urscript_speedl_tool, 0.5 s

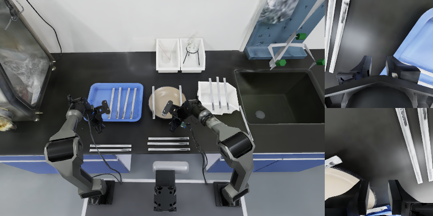R 42 888 420, -35 93 12, -42 -4 -91, 28. L -336 894 410, 13 99 5, -42 1 91, 27. Camera 970, -1 87 49, 100 1 0

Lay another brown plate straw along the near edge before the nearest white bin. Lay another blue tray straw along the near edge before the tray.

speedl(in_tool([-0.031, -0.099, -0.041, 0.17, 0.02, 0.49]), a=5) # right
rq_move(172) # right
speedl(in_tool([-0.069, 0.092, 0.000, -0.08, -0.02, -0.52]), a=5) # left
rq_move(171) # left
